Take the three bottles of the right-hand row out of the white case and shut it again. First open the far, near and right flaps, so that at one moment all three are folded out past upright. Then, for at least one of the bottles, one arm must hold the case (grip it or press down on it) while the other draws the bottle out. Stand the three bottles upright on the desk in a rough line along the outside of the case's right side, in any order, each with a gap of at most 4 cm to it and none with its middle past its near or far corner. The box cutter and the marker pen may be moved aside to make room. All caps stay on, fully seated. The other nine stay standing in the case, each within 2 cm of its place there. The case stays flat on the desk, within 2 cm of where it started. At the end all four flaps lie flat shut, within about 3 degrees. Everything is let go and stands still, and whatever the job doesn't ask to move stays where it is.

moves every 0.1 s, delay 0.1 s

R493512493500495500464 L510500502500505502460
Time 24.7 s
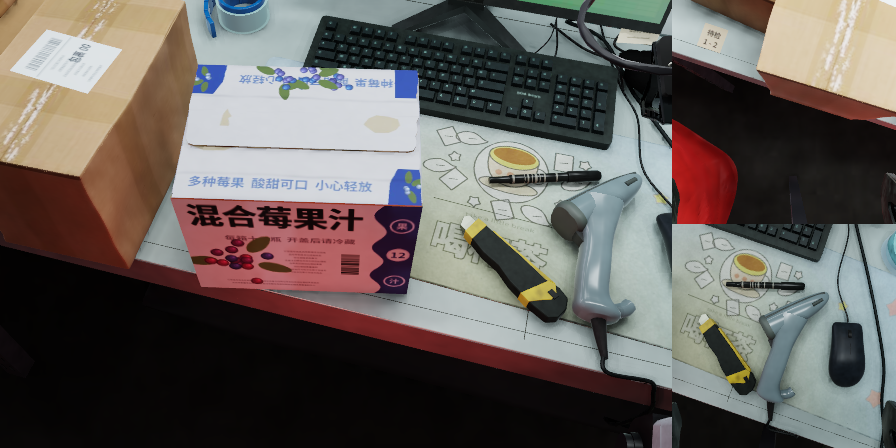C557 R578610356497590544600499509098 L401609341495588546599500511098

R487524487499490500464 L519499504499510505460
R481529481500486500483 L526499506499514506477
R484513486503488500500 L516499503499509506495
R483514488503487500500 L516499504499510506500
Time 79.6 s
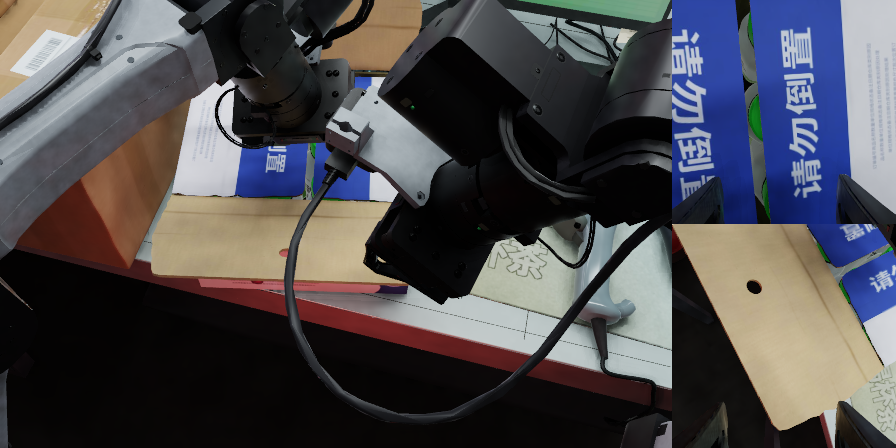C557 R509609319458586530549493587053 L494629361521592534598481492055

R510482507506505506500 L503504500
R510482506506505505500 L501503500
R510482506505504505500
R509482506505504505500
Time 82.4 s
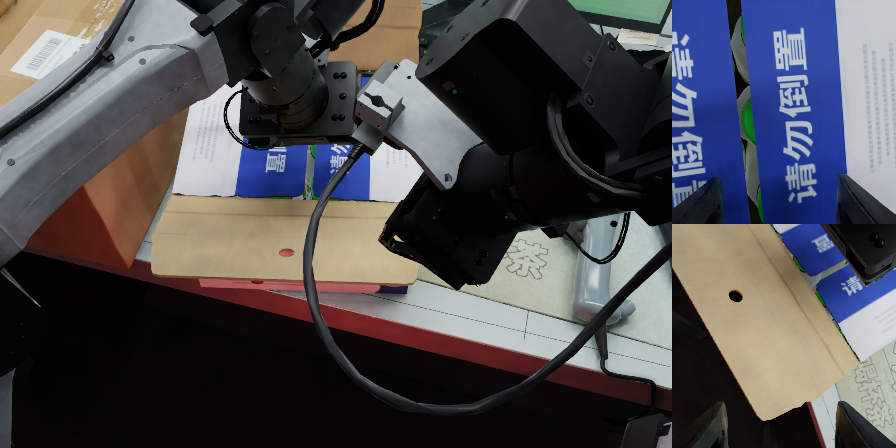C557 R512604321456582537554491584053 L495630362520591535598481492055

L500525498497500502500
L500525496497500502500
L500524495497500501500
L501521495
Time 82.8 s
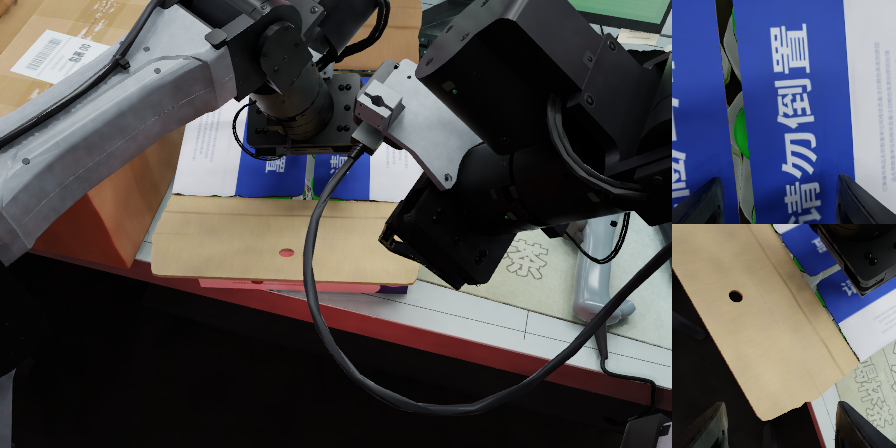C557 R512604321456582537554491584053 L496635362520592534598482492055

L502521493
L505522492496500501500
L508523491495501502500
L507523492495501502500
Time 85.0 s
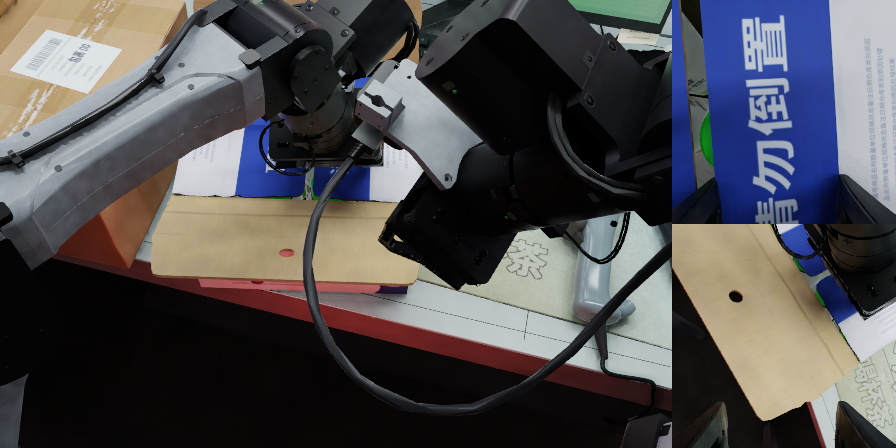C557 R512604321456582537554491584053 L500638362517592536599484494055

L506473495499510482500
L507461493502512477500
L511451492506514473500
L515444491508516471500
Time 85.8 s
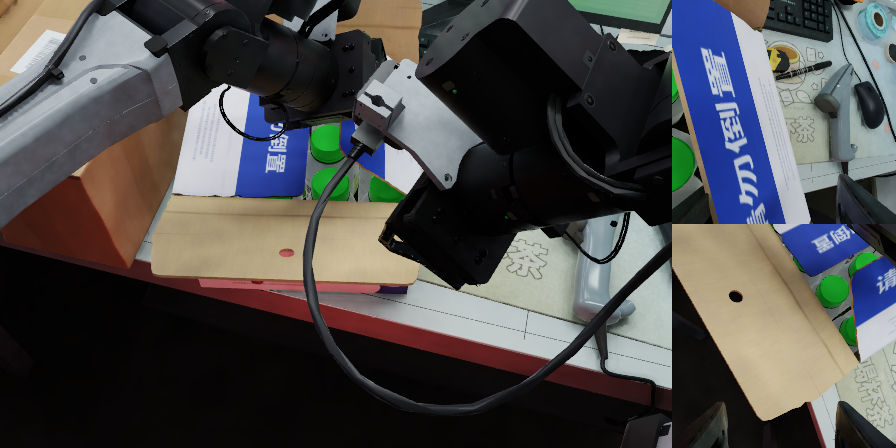C557 R512604321456582537554491584053 L508619363558572538581448474055

L531473484505512486500
L528481485504510490500
L524488489502507492500
L521491493502505494500
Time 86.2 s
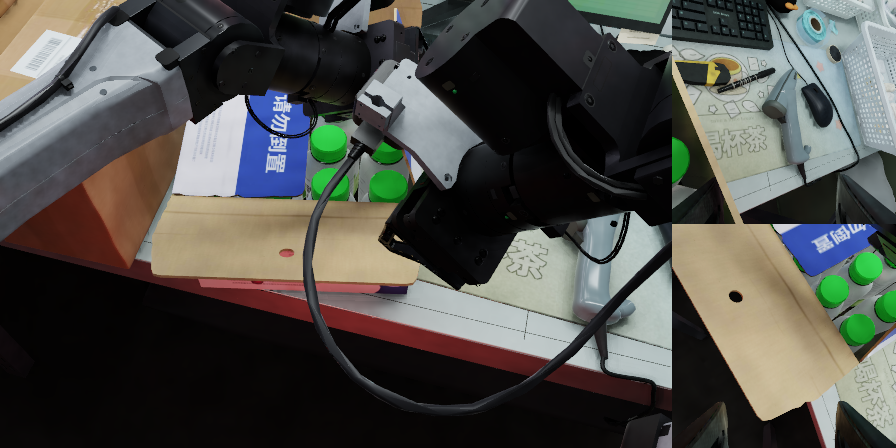C557 R512604321456582537554491584053 L520612360573560535569439461055

L517495496501504495500
L514494498501503496500
L511491499502502496500
L510489499502502496500
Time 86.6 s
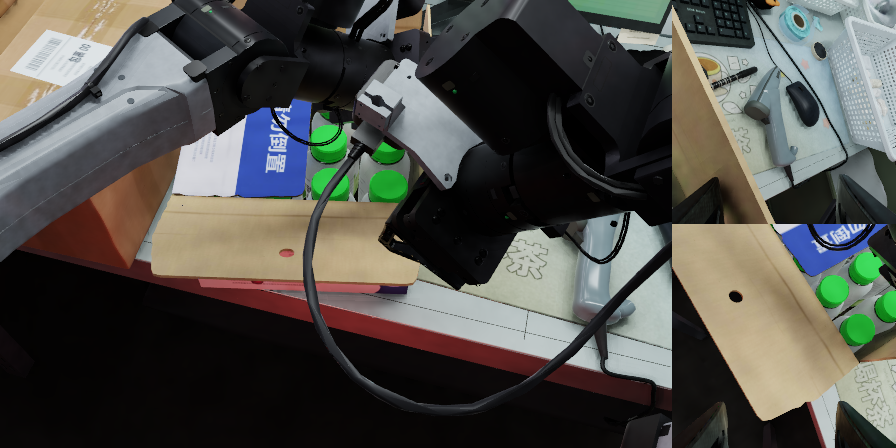C557 R512604321456582537554491584053 L525613359575558532566437460055

L510489499502502496500
L510489500502502495500
L510489500502502495500
L507490500502502496500
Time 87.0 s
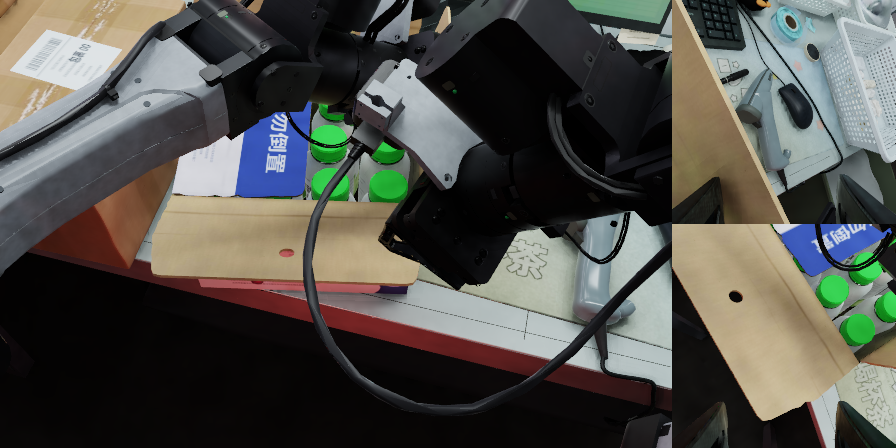C557 R512604321456582537554491584053 L528613359576556532564436458055

L504490499502502497500
L502490499502501497500
L501489500502501497500
L501490500
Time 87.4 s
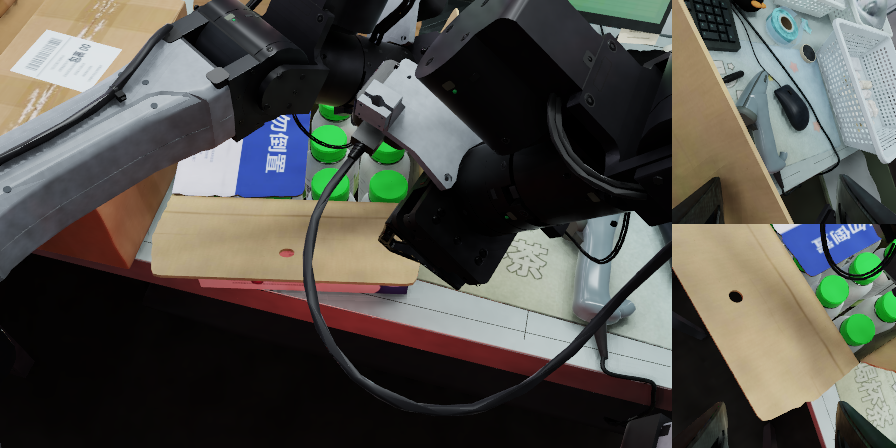C557 R512604321456582537554491584053 L529613359577555532564435458055

L500491500
L500491500
L500491500
L500491500
L500491500
L500491499
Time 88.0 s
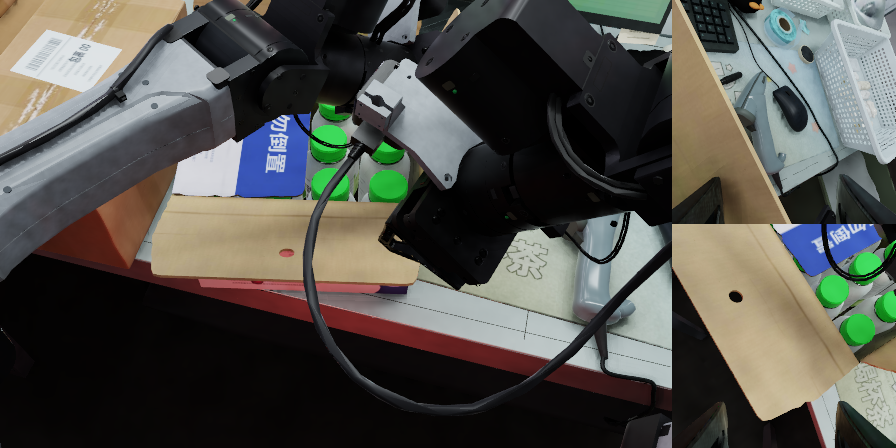C557 R512604321456582537554491584053 L530613359578555532563435458055

L499492500
L499493500
L499493500
L499493500
L499493500
L499493500
L499494500
L498494500
L498494500
L498495500
L498495500
L498495500
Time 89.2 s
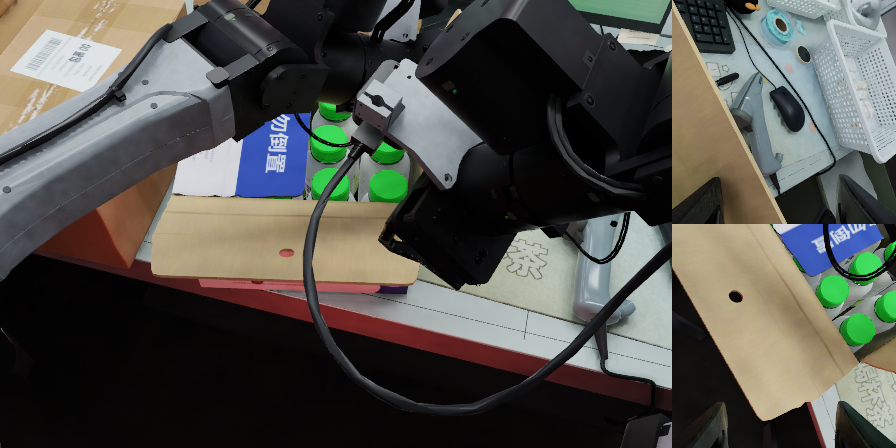C557 R512604321456582537554491584053 L530612359578554531562435457055

L498495500
L498495500
L498495500
L489483500
L480471500
L473461498
L461465503502498501500
L453472504501497503500
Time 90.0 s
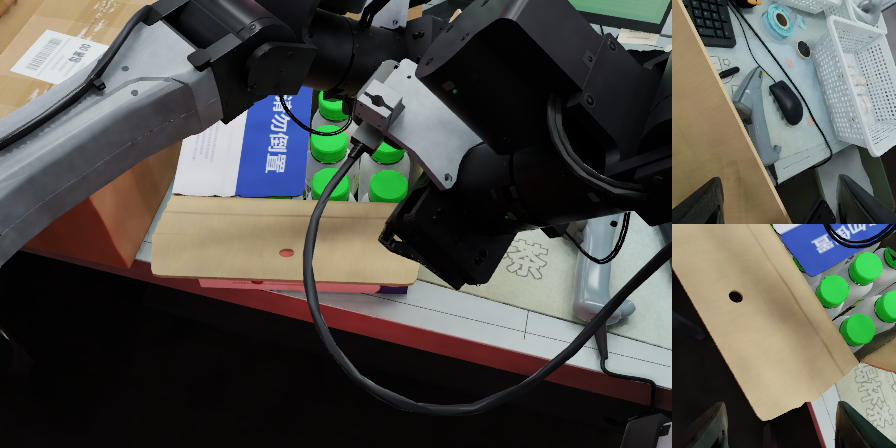C557 R512604321456582537554491584053 L526608358577556529563434459055

L453480504501497504500
L453486505501496505500
L453491505501496506500
L453491506501496507500
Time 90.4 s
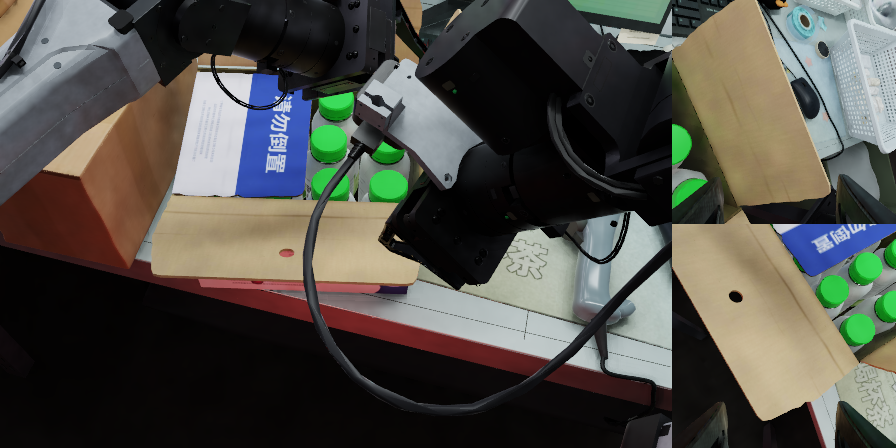C557 R512604321456582537554491584053 L510605360571563531570438466055

R498500507499505500500 L453493507500497507500
R496501513498511500500 L453495508500497507500
R494501519498515500500 L454497508501497507500
R493503522497518500500 L455501508501498508500
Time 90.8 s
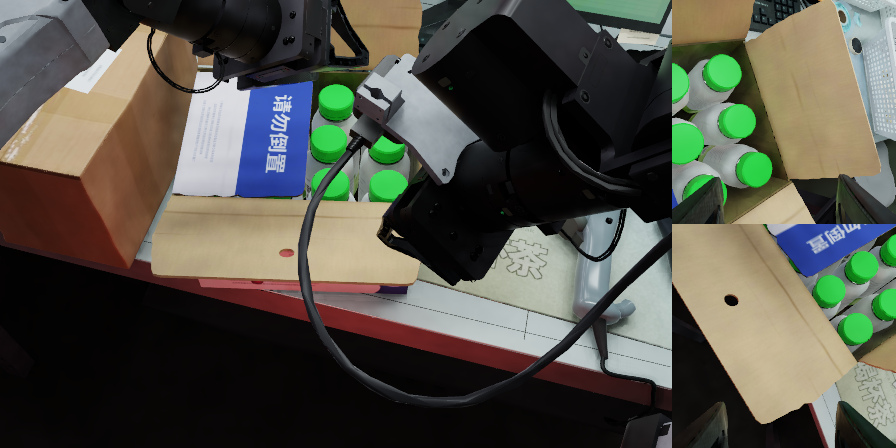C557 R511604323458582538558492581053 L497607363564570531577442472055

R494504524497519501500 L456504507500498508500
R495503523498519501500 L457505507500498508500
R496504523498519501500 L458510508500498509500
R495504524498520501500 L458514509500498509500
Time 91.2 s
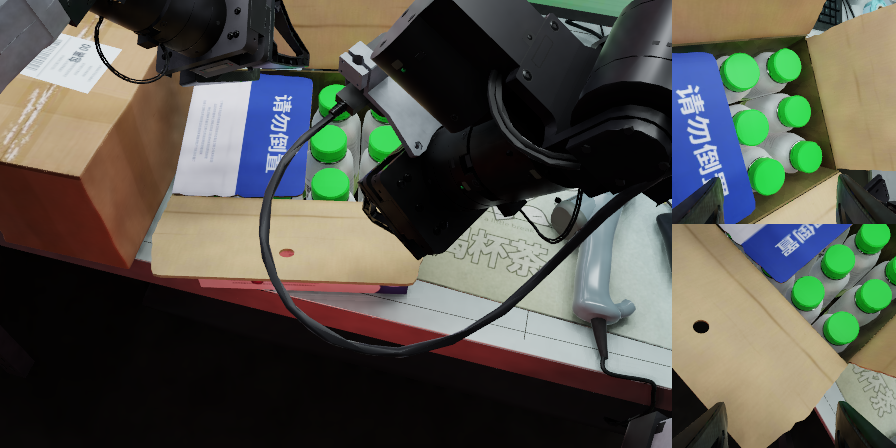C557 R509606329465584543572495569053 L483611366556577531583449478055

R495505524498520501500 L458518509499497510500
R496506524498520501500 L458526509497497512500
R497507523498520501500 L458534508494496513500
R498507523498520501500 L458540509493496514500
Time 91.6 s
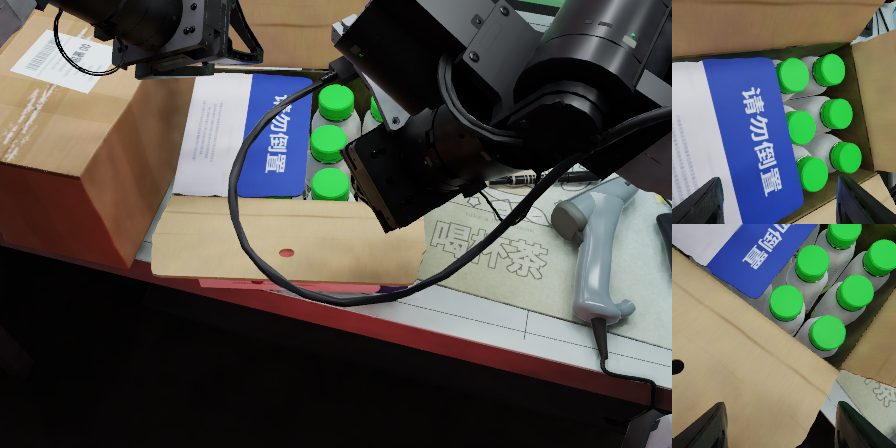C557 R508608336473584546584497554053 L472613369549581533587454481055

R498509525498521501500 L462549509492496515500
R499512526497522500500 L466556508490496516500
R499512523498519499500 L472551506491497514500
R499518524497521499500 L479548505494498511500
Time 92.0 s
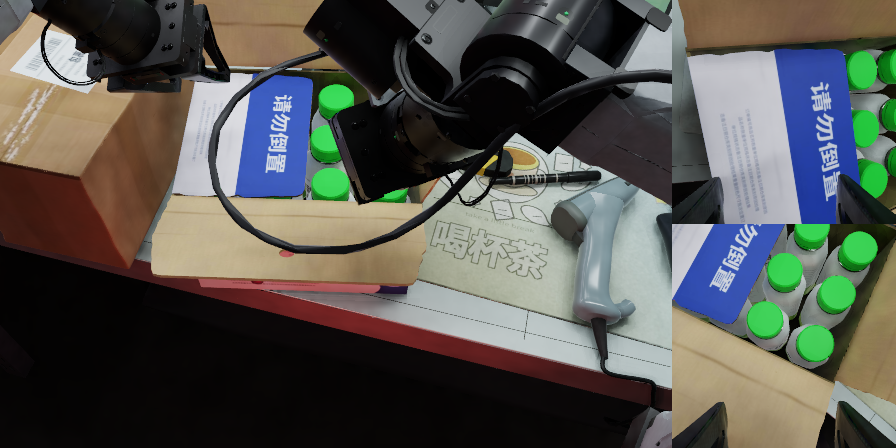C557 R507611341481585548592499539053 L464623372540587529592462486055

R500523527497524499500 L484546502496498508500
R501532528496527498500 L490541498496499506500
R501538527496528498500 L494533495496499505500
R501527519498520499500 L495520496498499504500
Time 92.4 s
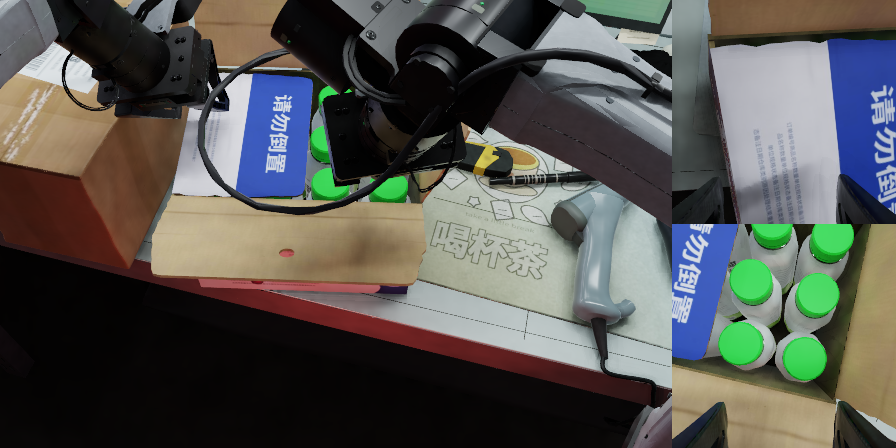C557 R507621349495588547599498514053 L463635374536589527593466488055

R507530515499518499500 L498517495498499504500
R512535512499516499500 L499516494498499504500
R516541510498516497500 L501516493497499504500
R515534508498514497500 L501515493497499503500
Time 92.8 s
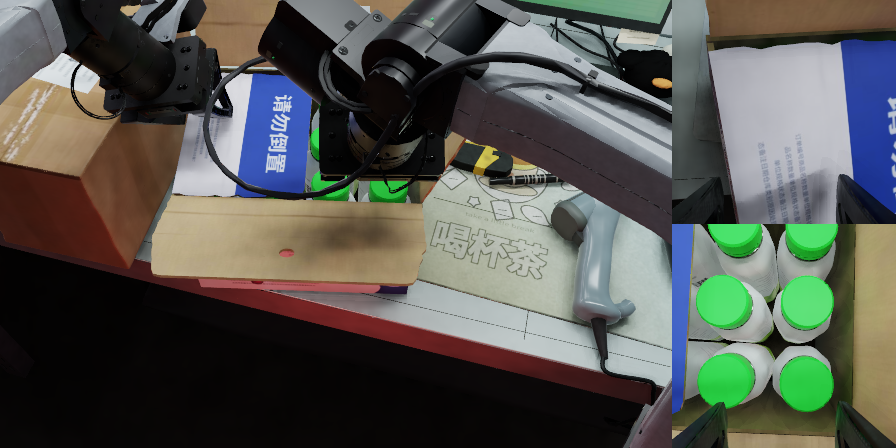C557 R508628353500588547600501499053 L463637374536589528593467487055

R511521505499510497500 L500520493497498503486
R508513503499506497500 L500524492497498503486
R506511503499503496500 L501524490496499503493
R506511502499502496500 L503526488495500502500
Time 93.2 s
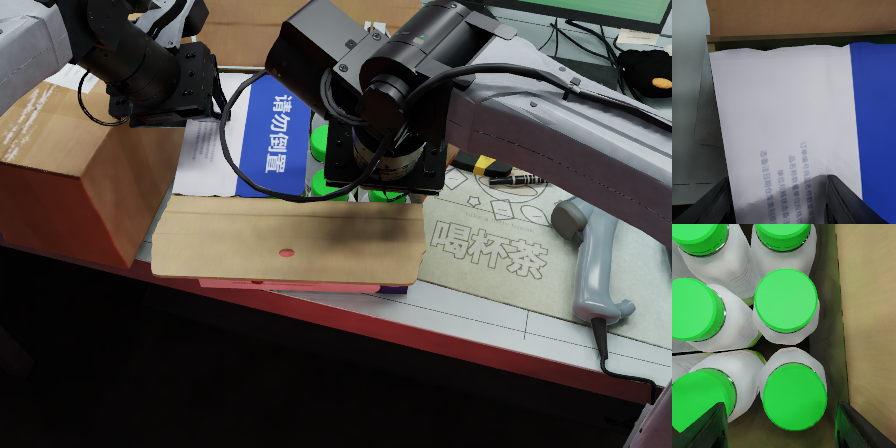C557 R510632354503589546600501491053 L463639375534589531594468489044

R506510502499502496500 L503529487494501503500
R505510502499502496500 L503532487493501503500
R505510502499502496500 L503534486493502503500
R505510502499502496500 L503537486492502503500
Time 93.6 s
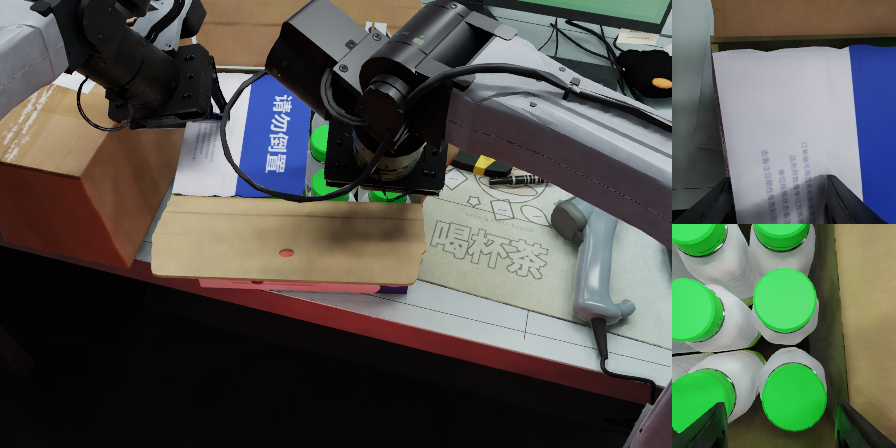C557 R510632354503589546600501490053 L463639375535588533594467489044

R505510502499501496500 L503540485491502504500
R505510502499501496500 L503540485490502504500
R505510502499501496500 L503539485490502504500
R505510502499501496500 L503540485489502504500
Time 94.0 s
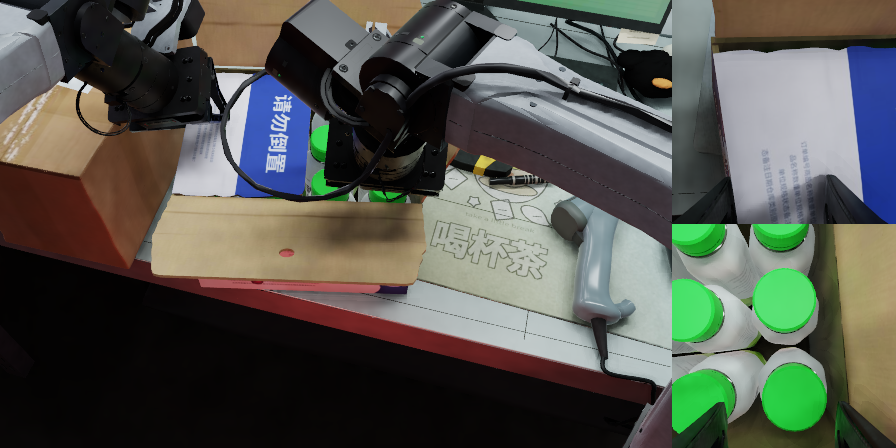C557 R510632354503589546599501490053 L463639375535587536594467488044

R505510502499501496500 L503540485489502504500
R505510502499501496500 L503539485489502504500
R504509502499501496500 L503540485489502504500
R503507502499501497500 L503540485489502504500
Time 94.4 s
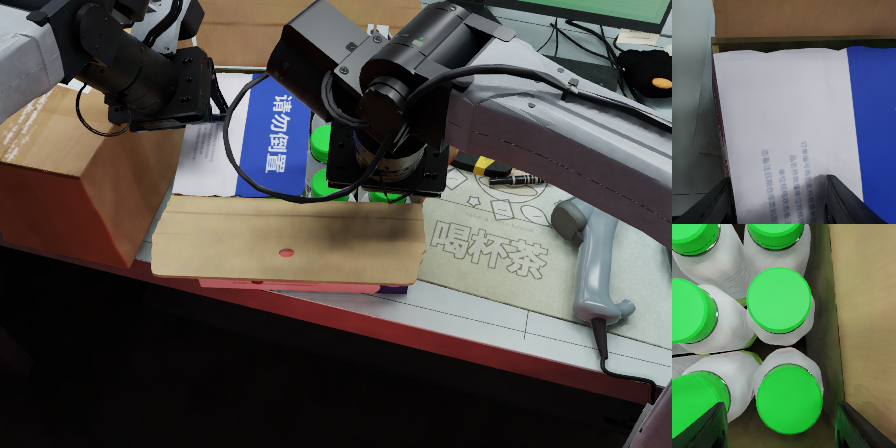C557 R511634355505589546599500489053 L463639375535586536594467488044

R502506501 L503540485489502505500
R501504500 L503540485488502505500
R501504500 L503539485488502505500
R501503500 L503539485489502504500
R501503500 L503539485489502504500
R501503500 L503540485488502505500
R501503500 L503540485488502505500
R501503500 L503539485489502504500
R501503500 L503539485489502504500
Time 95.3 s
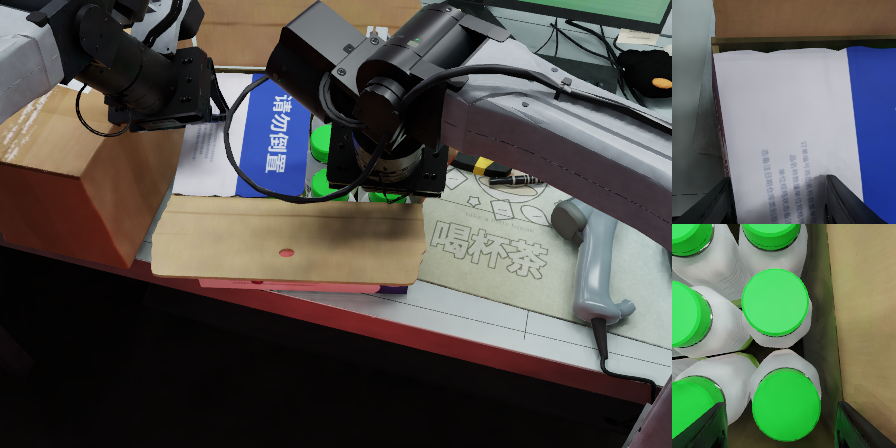C557 R511634355506589545599499489053 L463639375535586536594467488044

R501502500 L503539485488502505500
L503539485488502505500
L503539485489502504500
R501506500 L503539485489502504500
R501511501 L503539485488502505500
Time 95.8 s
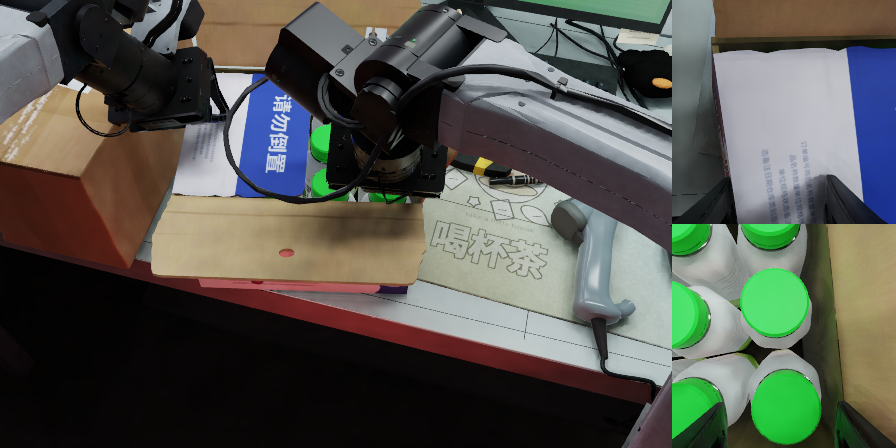C557 R511635355507589545599498489053 L463639375535586536594467488044

R501509501 L503539485488502505500
R500508500 L503539485489502504500
R499507500 L503539486489502504500
R499508500 L503539485488502505500
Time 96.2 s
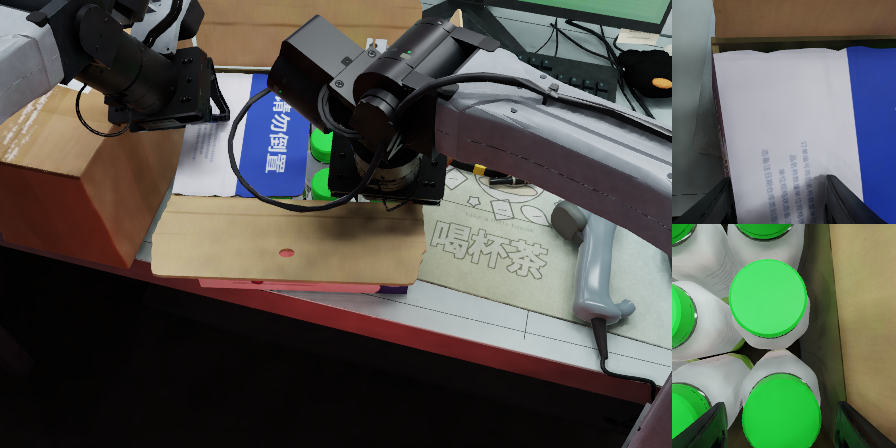C557 R512639355508589545599497488053 L463639375535586536594467488044

R500506500 L503540485488502505500
R500506499501499500495 L503539485489502504500
R501507499500499500495 L503539485489502504500
R501505499 L503539485488502505500
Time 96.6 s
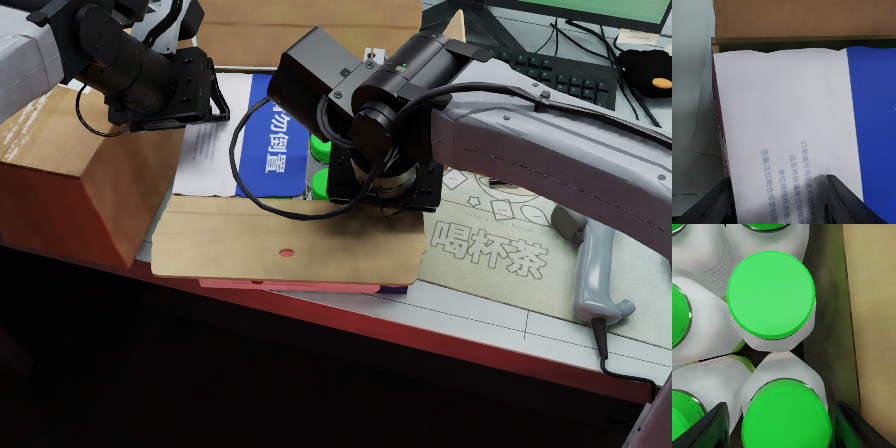C557 R511641356508589545599497488050 L463639375535586536594467488044

R501503498 L503540485488502505500
R501503497 L503539485489502504500
R501502496 L503539485489502504500
R501502496 L503540485488502505500
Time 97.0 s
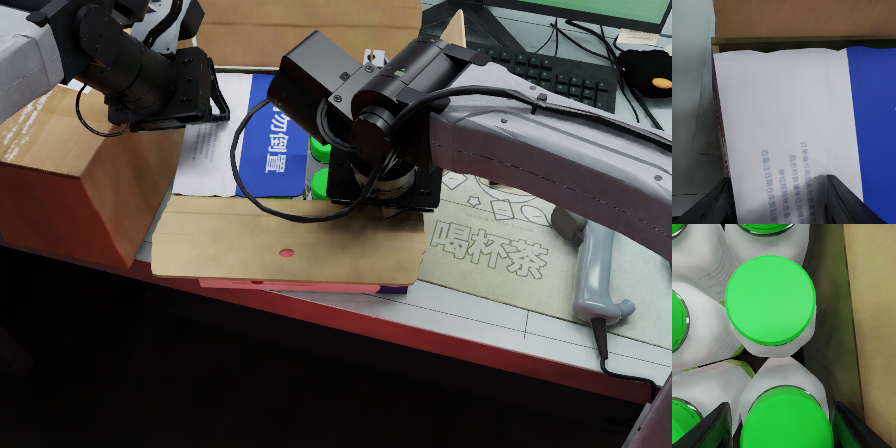C557 R511642356508588546599497488049 L463639375535586536594467488044

R501502496 L503540485488502505500
R501502496 L503539485489502504500
R501502496 L503539485489502504500
R501502496 L503539485488502505500
R501502496 L503540485488502505500
R501502496499499500460 L503539485489502504500
R501502496499499500460 L503539485489502504500
R498501495498498501462 L503539485488502505500
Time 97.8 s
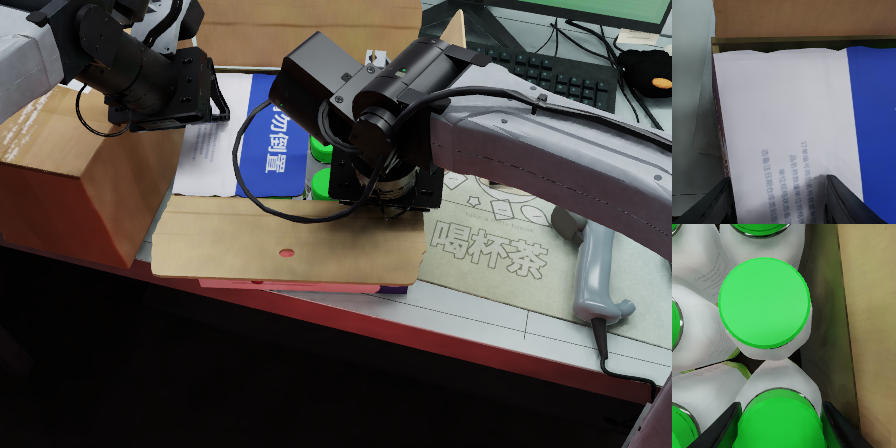C557 R512642356509588546599497488038 L463639375535586536594467488044

R498501495499499501462 L503539485488502505500
R498501495499499501462 L503539485489502504500
R498485495498497501490 L503539485489502504500
R499470495498496501490 L503539485488502505500
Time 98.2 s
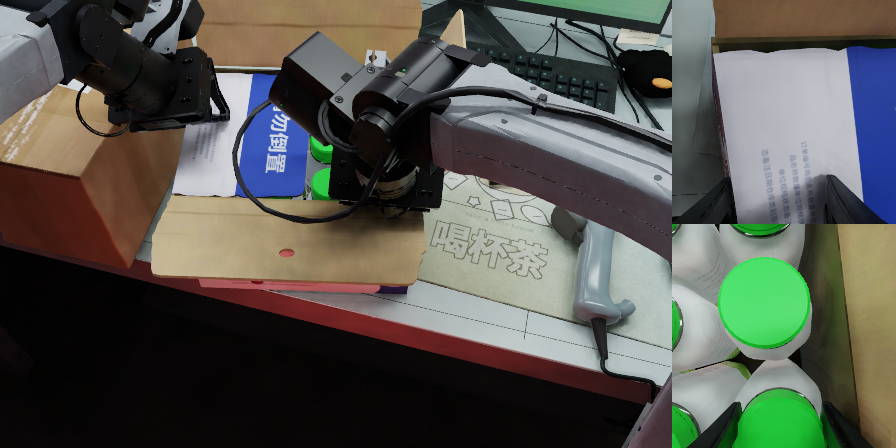C557 R512642356509588546599497488038 L463639375535586536594467488044

R496446499499490502490 L503540485488502505500
R492427504501484504490 L503539486489502504500
R492419504502478504490 L503539485489502504500
R492420505503474504490 L503539485488502505500
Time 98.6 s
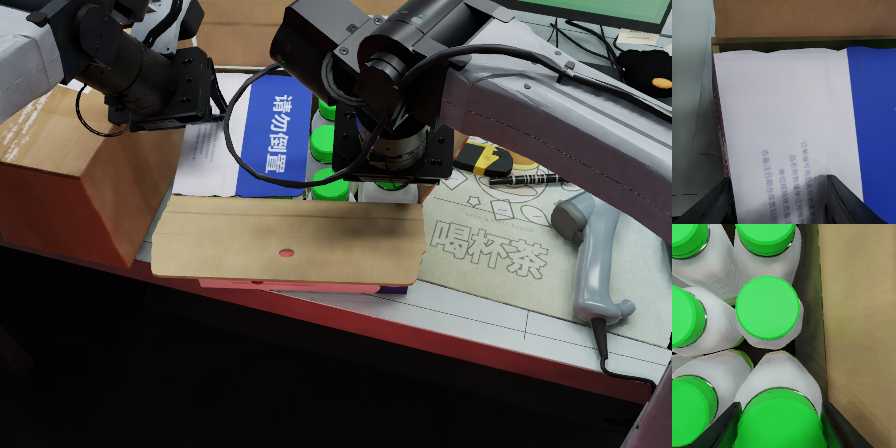C557 R512629356506590543600496494038 L463639375535586536594467488044

R493430503505472504490 L503539485488502505500
R494438500506470505490 L503539485489502505500
R498440494510470507490 L503539485489502504500
R501440490513471510490 L503539485488502504500
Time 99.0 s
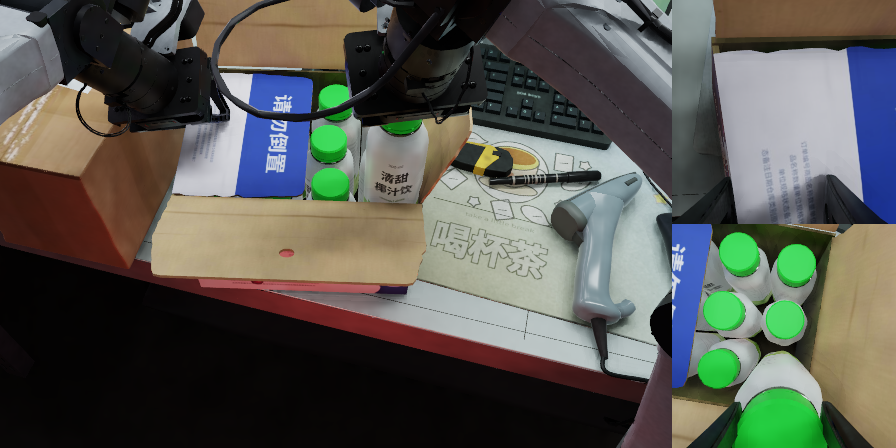C557 R512609356493590543598498521038 L463639375535586536594467488044

R506435483516473512490 L503540485488502505500
R510423478520474516490 L503539485489502505500
R513416475523475518490 L503539485489502504500
R509432481519482515490 L503539485488502505500
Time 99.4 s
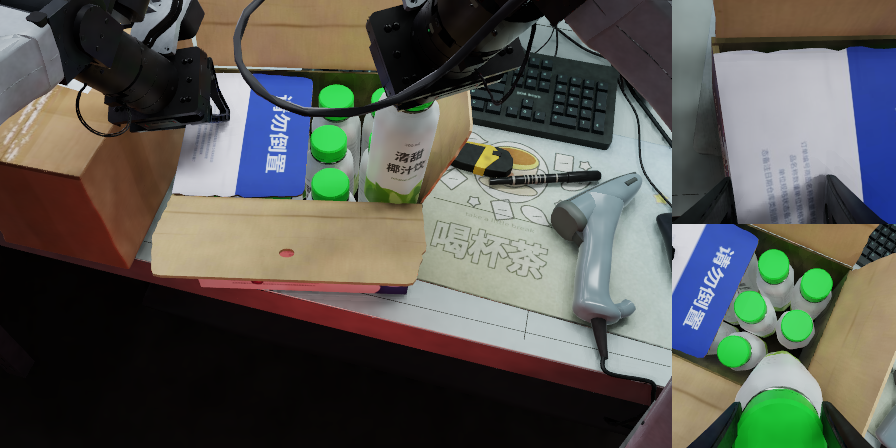C557 R515597352476584548590502543038 L463639375535586536594467488044

R509435480519482514490 L503539485488502505500
R512431479520487515490 L503539485489502504500
R518419475523490519490 L503539485489502504500
R516427477520493518490 L503540485488502505500
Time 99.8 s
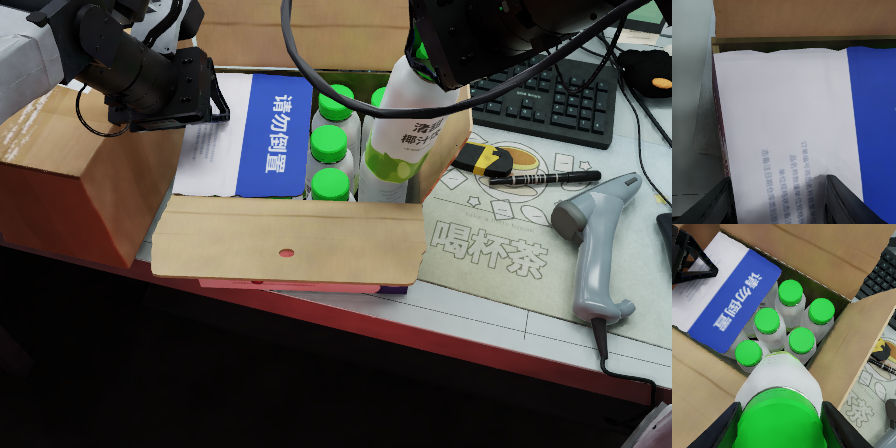C557 R517585349463576554585503553038 L463639375535586536594467488044

R524427478521495517490 L503539485488502505500
R528429482521496516490 L503539485489502504500
R535437493520500511490 L503539485489502504500
R539445499519502508490 L503539485488502505500
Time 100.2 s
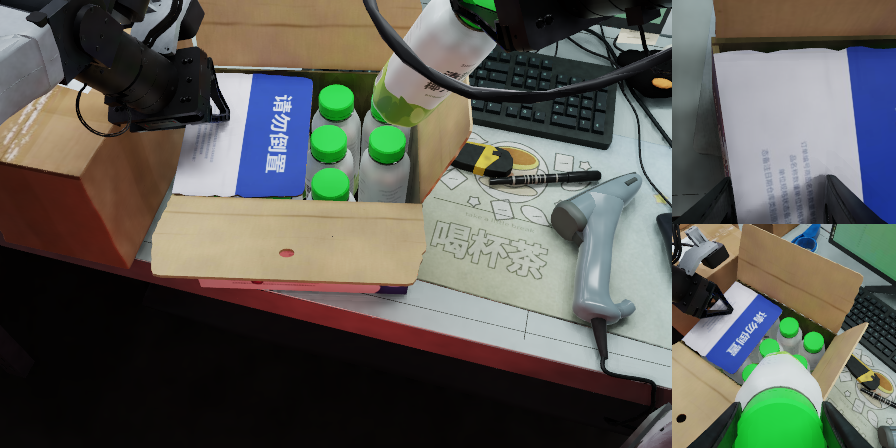C557 R525570347456563565585504553038 L463639375535586536594467488044

R531456499516501505490 L503540485488502505500
R530467501513503503490 L503539485489502504500
R531474503511505503490 L503539485489502504500
R526478503510505502490 L503539485488502505500
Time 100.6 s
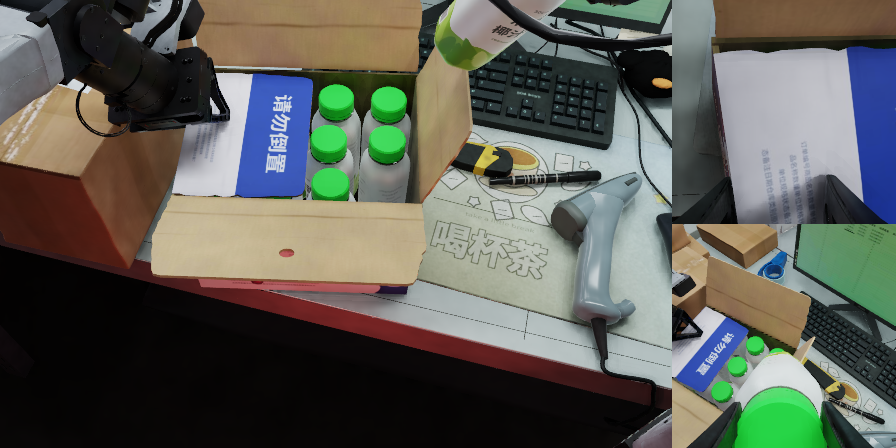C557 R536564351463558572589501545038 L463639375535586536594467488044

R526488501507506501490 L503540485488502505500
R527497499503507501490 L503539485489502504500
R523496497503505501490 L503539485489502504500
R513502493501502500490 L503539485488502505500
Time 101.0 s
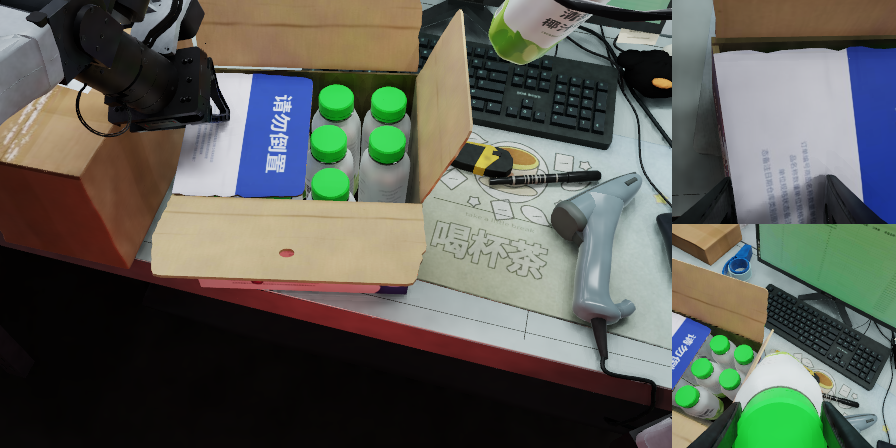C557 R546568356474561575594499534038 L463639375535586536594467488044

R504511489499499500490 L503540485488502505500
R502511488499498500490 L503539485489502504500
R499512494497501501490 L503539485489502504500
R496513500495503503490 L503539485488502505500
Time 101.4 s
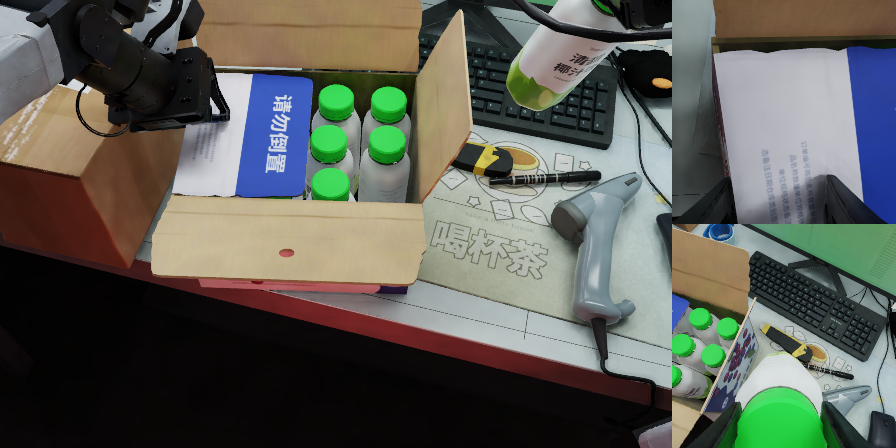C557 R549579355479571567595498531038 L463639375535586536594467488044

R495511502495504504490 L503540485488502505500
R493516506493506503490 L503539485489502504500
R490523509491507502490 L503539485489502504500
R488525510490507501490 L503539485488502505500
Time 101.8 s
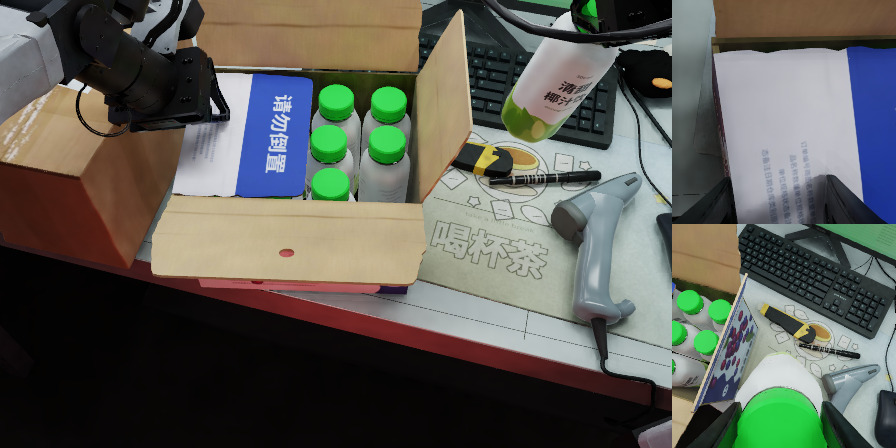C557 R548588358483579559597502525038 L463639375535586536594467488044

R487526510491507501490 L503539485488502505500
R487526510492508501490 L503539485489502504500
R487527510493509501490 L503539485489502504500
R489514508497506502490 L503539485488502505500
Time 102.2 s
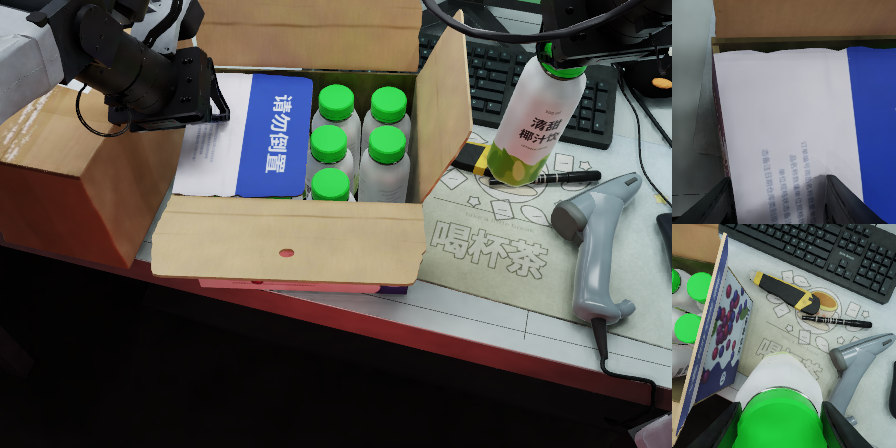C557 R545602361490588546599502517038 L463639375535586536594467488044

R492516505500507503490 L503539485488502505500
R493520502503508504490 L503539485489502504500
R493526499503509505490 L503539485489502504500
R496511494505507505490 L503539485488502505500
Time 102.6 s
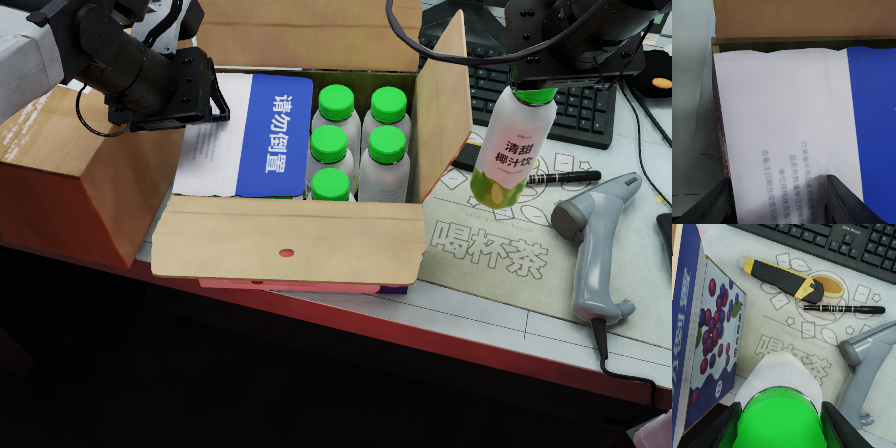C557 R543616364495591541600502509038 L463639375535586536594467488044

R496506494507508506490 L503540485488502505500
R494509496508509507490 L503539485489502504500
R492514496507509506490 L503539485489502505500
R482512495505507501490 L503539485488502505500
